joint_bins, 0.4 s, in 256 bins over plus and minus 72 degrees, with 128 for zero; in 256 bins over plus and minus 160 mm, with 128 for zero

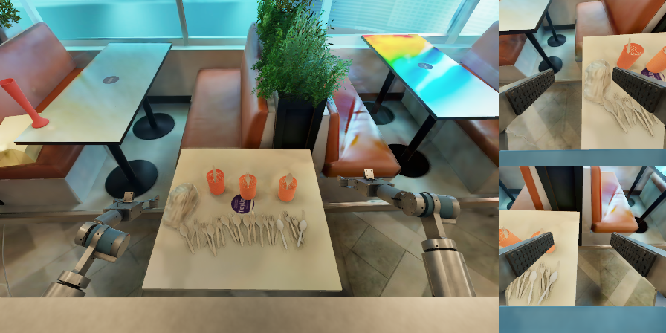R joints 112 -76 -87 -79 17 53 -7, 635 -400 304, 76 -1 -65, 0 -100 2, 93. L joints -81 -90 104 -101 18 46 -20, 580 405 252, 75 3 -66, 1 -100 -3, 93. Torso joints 304. Base. Camera 51 0 1029, 66 0 -75, 0 -100 0

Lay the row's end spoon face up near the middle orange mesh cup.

128 128 128 128 128 128 128 253 128 128 128 128 128 128 128 254 128 144 130 128
